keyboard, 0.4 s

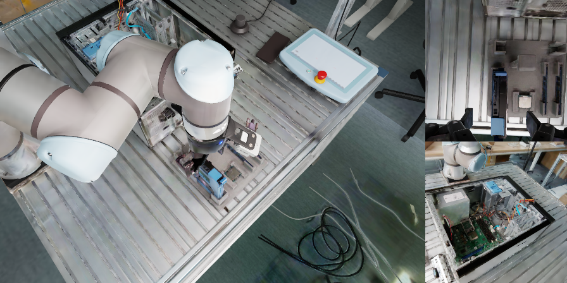R -12 571 246, 0 100 1, 72 0 70, 72. Camera 763, 0 89 46, 100 0 0

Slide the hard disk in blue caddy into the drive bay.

> a1 f21 w2 x17
